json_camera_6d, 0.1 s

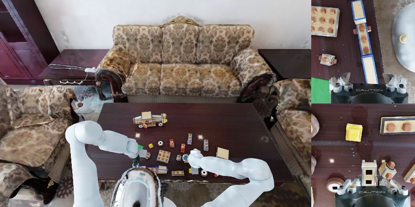R 244 434 1273, -5 26 96, -100 -2 -5, 31. L -118 463 1178, 13 68 72, -19 73 -65, 78. Camera 1262, -3 -70 -71
{"right": {"position": [0.244, 0.434, 1.273], "rotation": [-0.008, 0.964, -0.266, -0.999, -0.021, -0.047], "gripper": 0.031}, "left": {"position": [-0.118, 0.463, 1.178], "rotation": [0.973, 0.051, -0.223, -0.188, 0.733, -0.654], "gripper": 0.078}}

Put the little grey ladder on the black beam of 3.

{"right": {"position": [0.198, 0.407, 1.257], "rotation": [-0.175, 0.942, -0.286, -0.955, -0.233, -0.185], "gripper": 0.000}, "left": {"position": [-0.117, 0.455, 1.182], "rotation": [0.879, 0.150, -0.453, -0.407, 0.730, -0.549], "gripper": 0.080}}
